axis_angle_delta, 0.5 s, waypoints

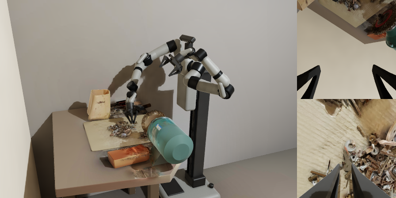R 459 117 37, 0 40 -92, 86 46 20, 20. L 279 255 419, 79 -1 -61, -32 84 -44, 89. Camera 918 1698 806, -32 -88 -34, -94 34 0

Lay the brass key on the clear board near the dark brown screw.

right position: 0.3 0.4 0.1; rotation: 0.46 -0.84 0.30 1.0; gripper: 2.2
left position: 0.0 0.0 0.0
